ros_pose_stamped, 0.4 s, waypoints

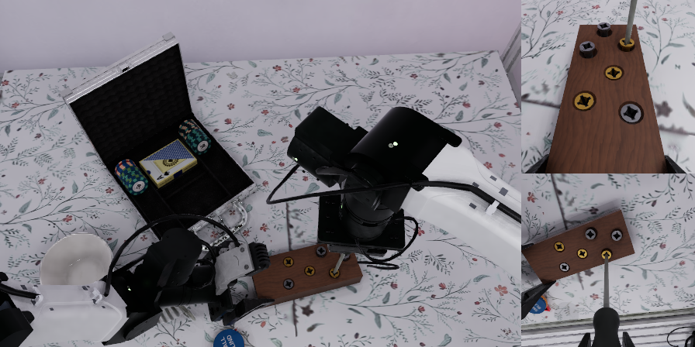R 254 -132 193, 2 2 -100, -13 -99 -2, 23. L 258 -8 36, 18 -85 -49, -98 -21 0, 72. Camera 17 -18 811, 50 1 -87, -3 -100 -2
right_pose: {position: {x: 0.2537, y: -0.1315, z: 0.1934}, orientation: {x: -0.998, y: 0.065, z: -0.010, w: 0.012}}
right_gripper: {position: 0.0227}
left_pose: {position: {x: 0.2578, y: -0.0079, z: 0.0358}, orientation: {x: 0.672, y: -0.543, z: 0.392, w: 0.316}}
left_gripper: {position: 0.0719}

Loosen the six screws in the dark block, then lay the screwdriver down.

right_pose: {position: {x: 0.2595, y: -0.1353, z: 0.1808}, orientation: {x: -0.907, y: -0.422, z: -0.014, w: 0.002}}
right_gripper: {position: 0.0000}
left_pose: {position: {x: 0.2578, y: -0.0081, z: 0.0357}, orientation: {x: 0.671, y: -0.543, z: 0.393, w: 0.317}}
left_gripper: {position: 0.0313}
